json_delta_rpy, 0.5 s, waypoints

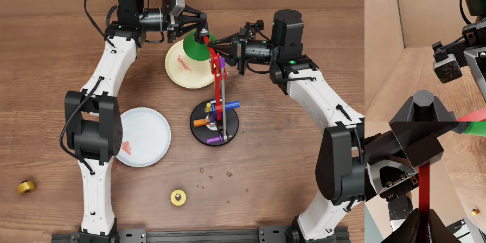R 461 -35 240, 28 94 -22, -43 -8 -90, 9. L 534 -10 256, 7 -99 -8, -100 -6 -7, 16. Camera 36 40 917, 32 1 -95, -2 -100 -1

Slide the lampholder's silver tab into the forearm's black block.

{"right": {"position": {"x": 2.2, "y": -0.6, "z": 4.8}, "rotation": {"roll": -0.2, "pitch": -0.7, "yaw": -0.3}, "grip": 0.00}, "left": {"position": {"x": -1.3, "y": 0.1, "z": -0.1}, "rotation": {"roll": 0.1, "pitch": -0.1, "yaw": 0.1}, "grip": 0.37}}
